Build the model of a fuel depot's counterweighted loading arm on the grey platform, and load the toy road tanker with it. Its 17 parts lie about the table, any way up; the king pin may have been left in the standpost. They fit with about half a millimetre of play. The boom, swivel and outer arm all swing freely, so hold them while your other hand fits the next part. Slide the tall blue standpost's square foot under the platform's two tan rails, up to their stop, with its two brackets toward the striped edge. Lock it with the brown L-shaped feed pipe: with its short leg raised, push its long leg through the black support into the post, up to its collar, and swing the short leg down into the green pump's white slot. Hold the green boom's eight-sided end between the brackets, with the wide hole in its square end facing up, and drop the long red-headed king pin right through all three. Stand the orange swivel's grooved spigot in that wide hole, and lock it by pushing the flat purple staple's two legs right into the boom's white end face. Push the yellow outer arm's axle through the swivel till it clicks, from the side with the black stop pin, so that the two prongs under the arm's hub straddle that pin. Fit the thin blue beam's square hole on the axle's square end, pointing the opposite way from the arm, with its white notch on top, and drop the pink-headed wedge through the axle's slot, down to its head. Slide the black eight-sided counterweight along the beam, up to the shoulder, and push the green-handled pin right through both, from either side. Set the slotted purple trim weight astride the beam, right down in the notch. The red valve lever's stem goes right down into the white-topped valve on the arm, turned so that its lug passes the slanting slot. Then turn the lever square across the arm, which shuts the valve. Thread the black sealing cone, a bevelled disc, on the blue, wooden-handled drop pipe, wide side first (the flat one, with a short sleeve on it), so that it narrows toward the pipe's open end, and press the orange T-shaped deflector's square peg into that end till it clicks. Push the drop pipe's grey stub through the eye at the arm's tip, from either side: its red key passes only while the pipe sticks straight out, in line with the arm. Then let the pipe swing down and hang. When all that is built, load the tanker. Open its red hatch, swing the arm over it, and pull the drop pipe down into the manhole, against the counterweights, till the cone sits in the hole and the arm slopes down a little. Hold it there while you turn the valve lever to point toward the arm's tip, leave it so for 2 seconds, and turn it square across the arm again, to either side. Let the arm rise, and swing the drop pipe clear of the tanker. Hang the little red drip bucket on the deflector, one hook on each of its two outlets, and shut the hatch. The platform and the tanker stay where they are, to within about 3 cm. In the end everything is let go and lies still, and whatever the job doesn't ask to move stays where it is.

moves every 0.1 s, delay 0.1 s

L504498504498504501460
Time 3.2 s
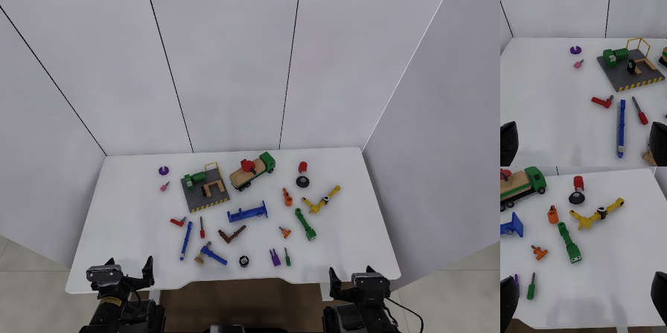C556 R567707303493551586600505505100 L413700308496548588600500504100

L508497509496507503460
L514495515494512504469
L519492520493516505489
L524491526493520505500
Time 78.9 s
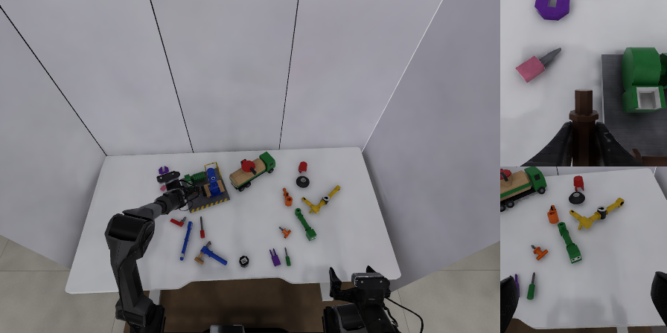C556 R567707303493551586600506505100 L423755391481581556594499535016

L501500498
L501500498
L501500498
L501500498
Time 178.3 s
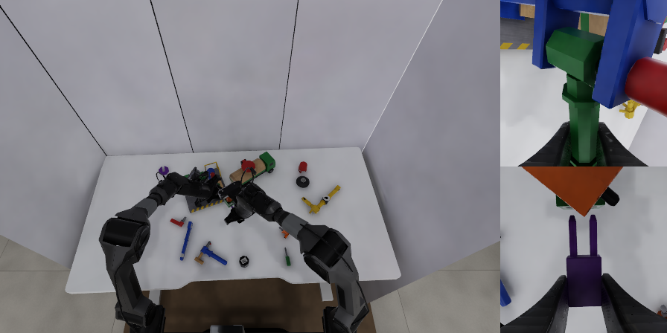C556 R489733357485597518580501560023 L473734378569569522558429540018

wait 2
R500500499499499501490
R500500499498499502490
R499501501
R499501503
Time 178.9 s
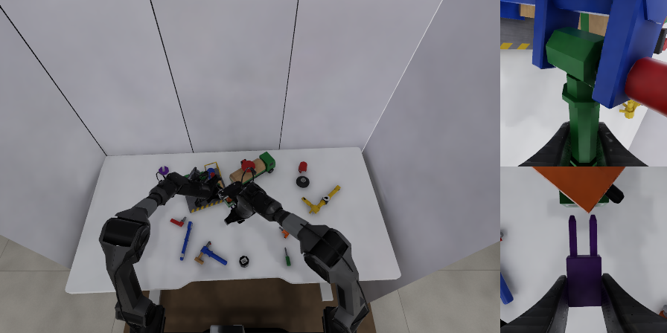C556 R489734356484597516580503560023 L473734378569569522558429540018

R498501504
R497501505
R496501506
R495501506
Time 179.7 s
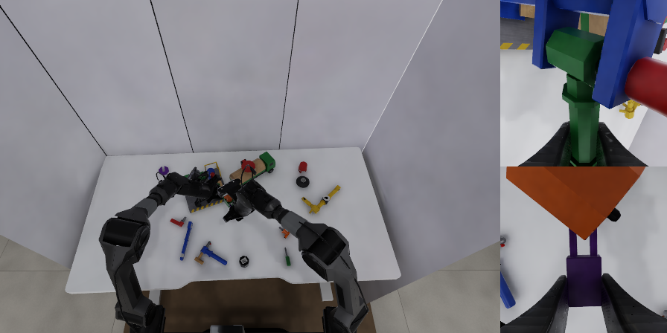C556 R488733358483597516580504560023 L473734378569569522558429540018

R493502509
R492503509
R491503512
R489503514
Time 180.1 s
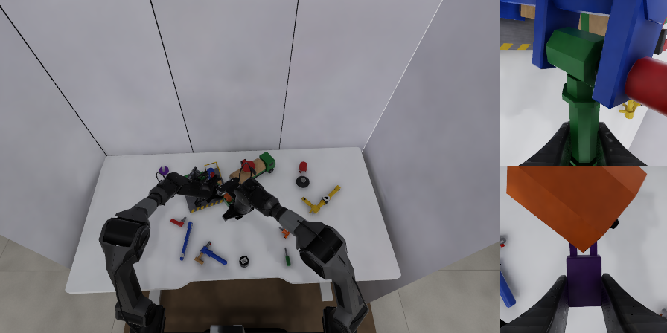C556 R488732359485598514580504560023 L472734378569569522558429540018

R488503515
R487503516503500502490
R485503518504501503490
R485504518504501504490
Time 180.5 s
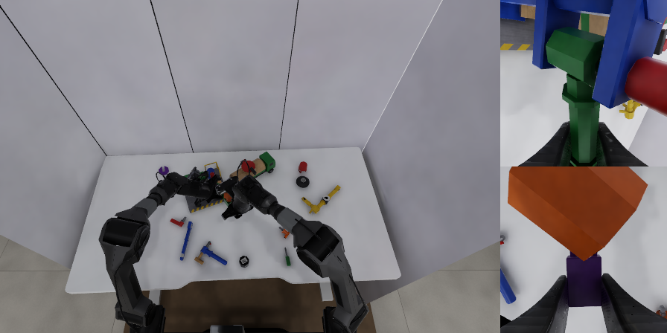C556 R487732359487599512580503560023 L472734378569569522558429540018

R500500500500500500490
hold
R499501502
R498501502
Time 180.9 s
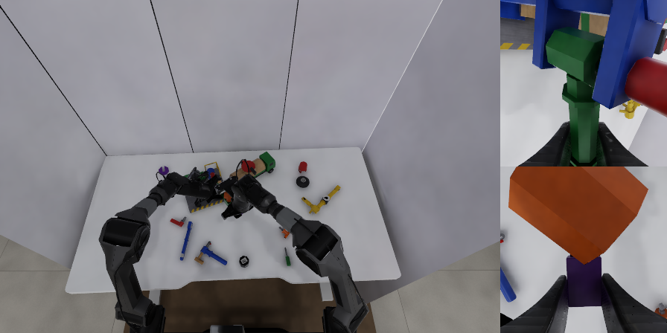C556 R488732359488599511580503560023 L473734378569569522558429541018

R499501502
R498503502503500501490
R497505503506501502490
R496505505505501502490
R495505508503501501490
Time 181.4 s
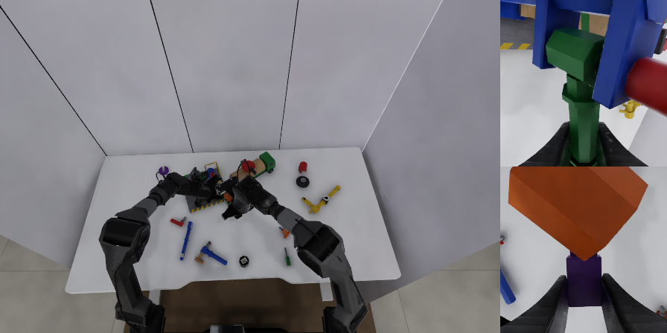C556 R487732359487598513580503560023 L473734378569569522558429541018

R495504509
R493503511
R491503512
R490504513
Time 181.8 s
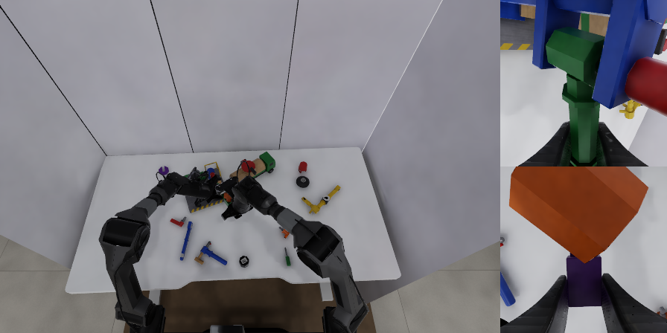C556 R487732359488598512580503560023 L472734378569569522558429540018

R489504514503501501490
R487504516504501502490
R486504518504500503490
R485504519505500503490
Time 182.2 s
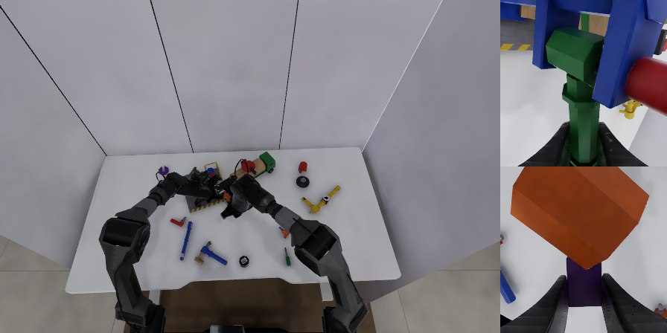C556 R487732359489599511580502560023 L472734378569569522558429541018

R500500500500500500490
R500500500
hold
R499501502
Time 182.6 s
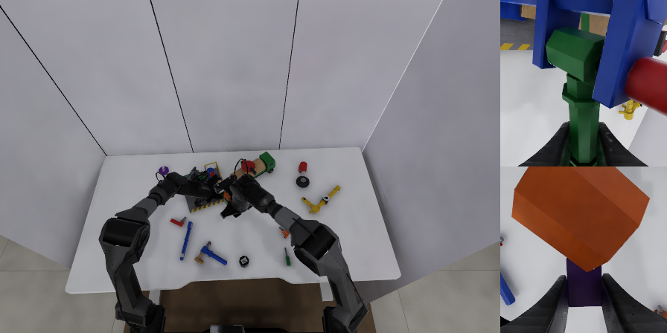C556 R487732360489599512580502560023 L472734378569569522558429541018

R499501502
R500502500502500501490
R500502499503500501490
R500503498504501502490
R501504498504501502490
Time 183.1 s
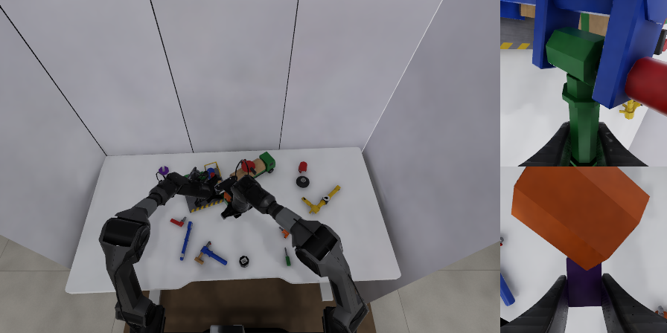C556 R487732359488598513580502560023 L473734378569569522558429541018

R502503499503501501490
R501502499
R502502499
R502502499
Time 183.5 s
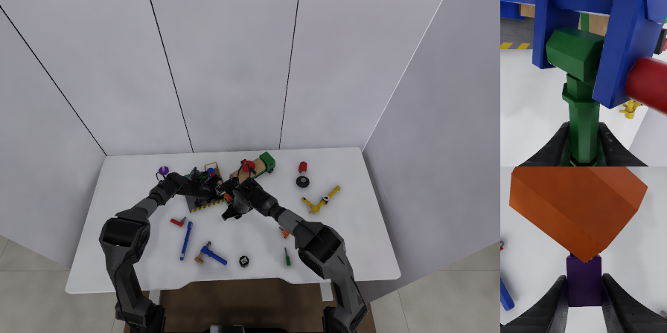C556 R487733359486598516580502560023 L473734378569569522558429540018

R501502499
R501502499
R501501499
R501501499
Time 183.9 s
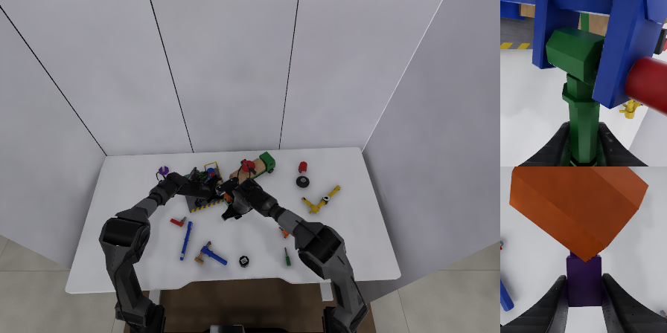C556 R487733359486598516580502560023 L473734378569569522558429540018

R501501499
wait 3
R501502500
R501503500499499501490
R499504502
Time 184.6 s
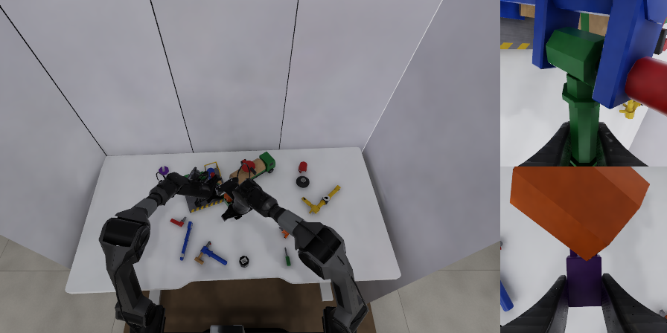C556 R487733359486598517580501560023 L473734378569569522558429540018

R497504504
R496504505
R494503507
R493503509
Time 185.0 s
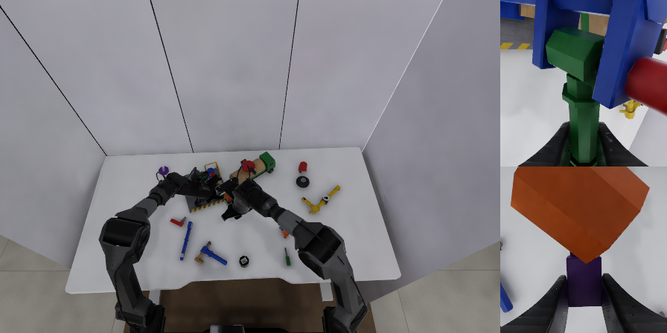C556 R487733360486598517580501560023 L473734378569569522558429540018

R494503508
R494503508
R493503509
R492503511
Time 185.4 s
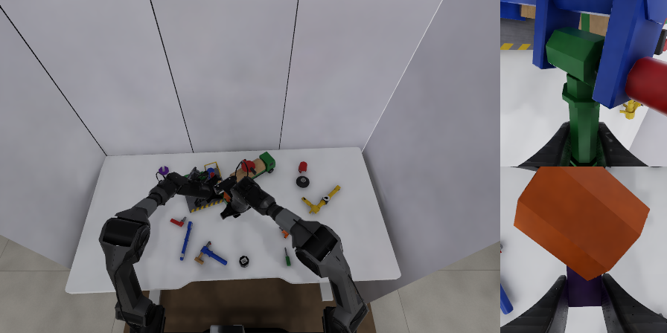C556 R486733361487598516580501560023 L472734378569569522558430540018

R490504512
R489504514
R487504515501501503490
R487503516502501504490
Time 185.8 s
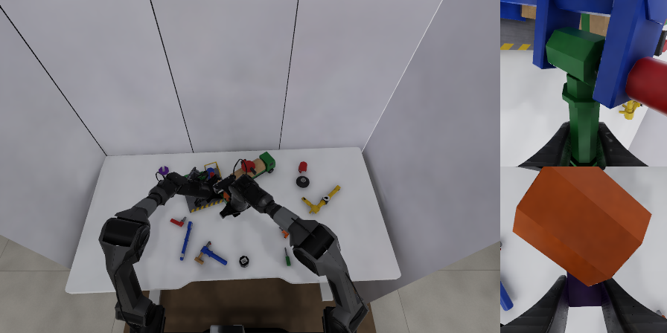C556 R486732361489599513580501561023 L472734378569569522558429541018

R486503516503501504490
R500500500500500500490
hold
hold
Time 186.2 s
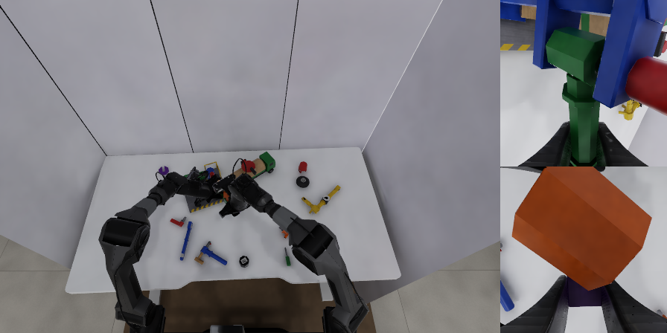C556 R486732361489599513580501560023 L472734378569569522558429541018

R499501502
R499500502
R497501504501499502490
R495502506502499503490
R494502508503499504490
R493502510503499504490
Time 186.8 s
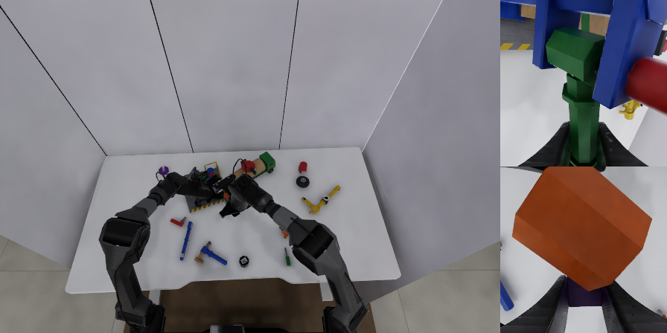C556 R486733361489599513580501560023 L472734378569569522558429541018

R491501511502500503490
R490501513502500503490
R489501514502500503490
R487501516503500504490
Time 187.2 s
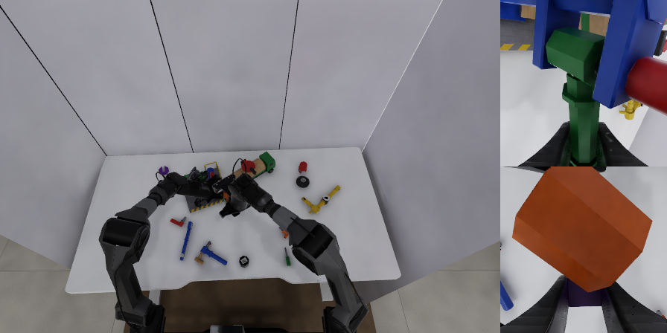C556 R486733361489599513580501561023 L472734378569569522558429541018

R500500500500500500490
R500500500
hold
hold
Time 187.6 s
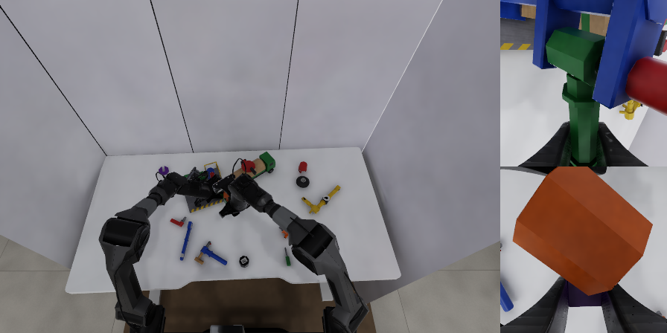C556 R486733361489599513580501561023 L472734378569569522558429541018

hold
R500500499501500501490
R501500497502501502490
R502500495503501503490
R504501495503501503490
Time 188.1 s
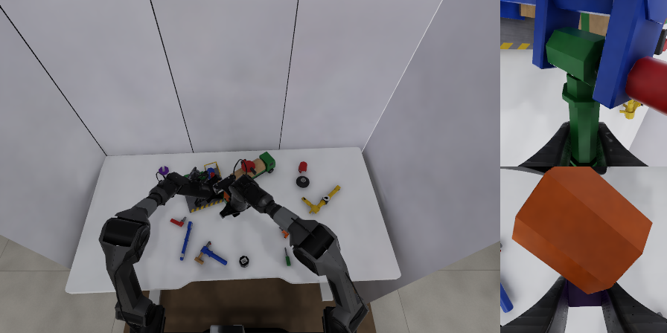C556 R486733361487598515580501560023 L472734378569569522558429540018

R504500496
R502499497
R502499498
R502498498
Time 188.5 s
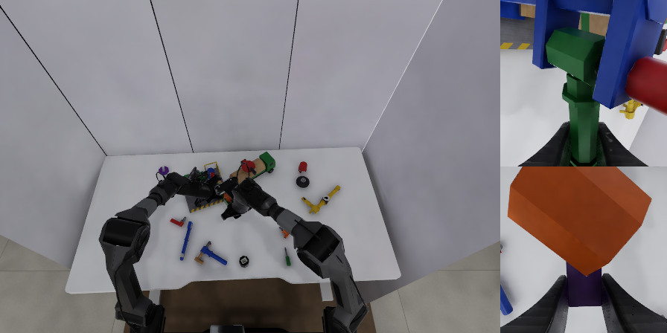C556 R486733360486598517580502560023 L472734378569569522558429540018

R502498498
R502499498
R501499499
hold
hold
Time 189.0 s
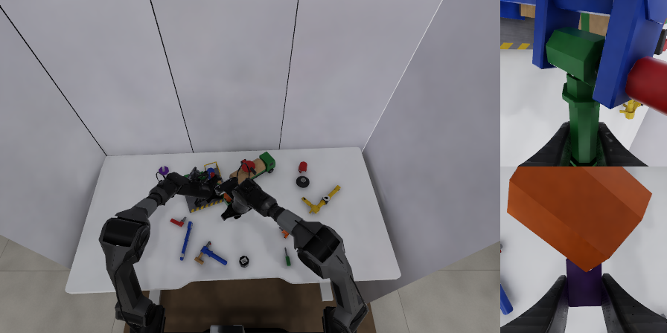C556 R487733360486598517580501560023 L472734378569569522558429540018

R500499499498501498490
R499499499497501497490
R498499502497501498490
R495499507
